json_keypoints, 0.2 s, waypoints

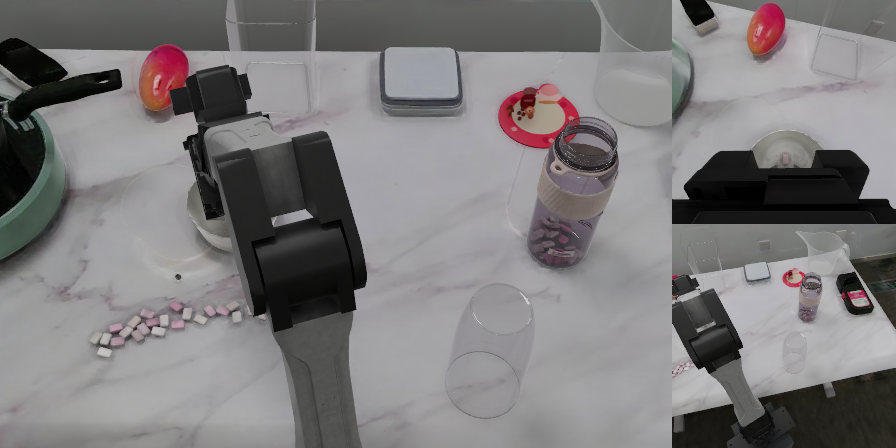R 454 -3 27, 56 -1 -83, -1 -100 1, 24. Camera -285 103 941, 59 -19 -79, -31 -95 0
{"arm": {"points": [386.6, -2.0, 126.4, 454.0, 18.9, 26.8, 453.5, -25.6, 27.1]}}

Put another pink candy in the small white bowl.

{"arm": {"points": [380.5, 3.1, 185.8, 449.5, 23.9, 87.2, 449.1, -20.7, 87.6]}}
